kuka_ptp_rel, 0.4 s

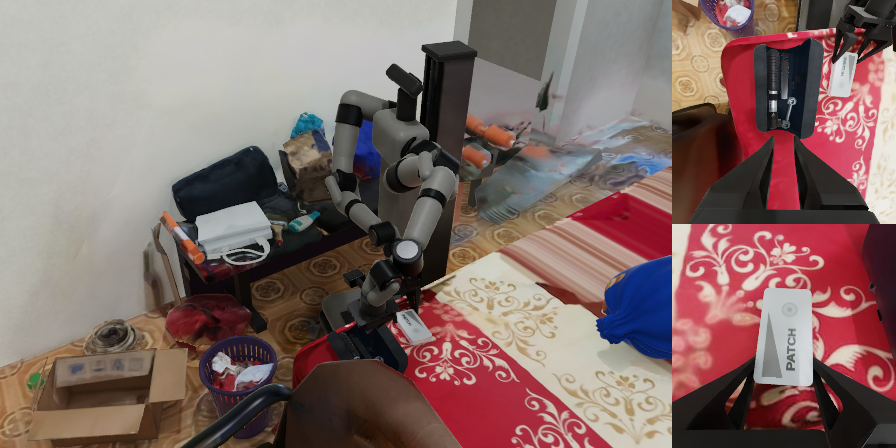R joints -17 -28 -93 -74 26 51 3, 150 397 225, -4 68 -73, 100 8 2, 64. L joints 16 131 -4 -76 52 -39 -83, 329 561 392, -11 -24 -96, -99 -10 14, 24. Camera 763 1490 1386, -29 -77 -56, -94 35 0

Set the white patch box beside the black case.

R: PTP_REL {A1 0.23, A2 0.16, A3 0.04, A4 -0.09, A5 -0.43, A6 0.08, A7 -0.31}
R: GRIP(22.7)
L: PTP_REL {A1 0.07, A2 0.09, A3 -0.07, A4 0.03, A5 0.12, A6 -0.08, A7 0.07}
L: GRIP(23.4)
